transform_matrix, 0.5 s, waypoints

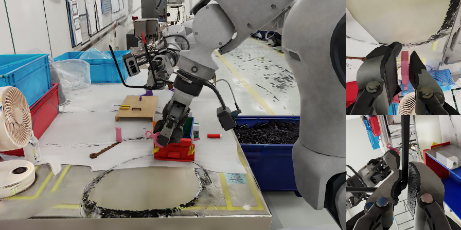R 495 -25 154, 33 87 -37, -20 -32 -93, 6. L 454 225 115, 38 8 -92, 13 98 14, 7. Camera 447 791 400, -2 -93 -38, -100 2 0
right matrix: 0.923 -0.201 0.329 0.495 -0.379 -0.316 0.870 -0.025 -0.071 -0.927 -0.368 0.154; gripper: 0.006
left matrix: -0.914 0.130 0.384 0.454 0.174 0.981 0.082 0.225 -0.366 0.142 -0.920 0.115; gripper: 0.007

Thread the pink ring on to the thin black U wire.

right matrix: 0.834 -0.405 0.376 0.481 -0.508 -0.294 0.810 -0.023 -0.217 -0.866 -0.451 0.166; gripper: 0.000
left matrix: -0.721 0.332 0.608 0.497 0.443 0.896 0.036 0.177 -0.533 0.295 -0.793 0.157; gripper: 0.000
